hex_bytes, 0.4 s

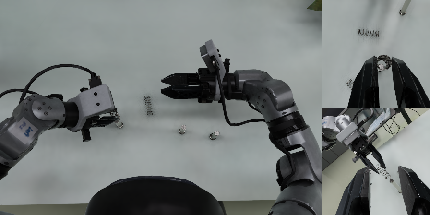R 11 545 182, -100 2 -1, 1 62 78, 31. L -103 603 137, 64 75 17, 29 -3 -96, 16. Camera 718, 0 97 24, 100 0 0

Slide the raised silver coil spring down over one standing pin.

80080080080080080099A7A980C81E7DD7F77F4FFF
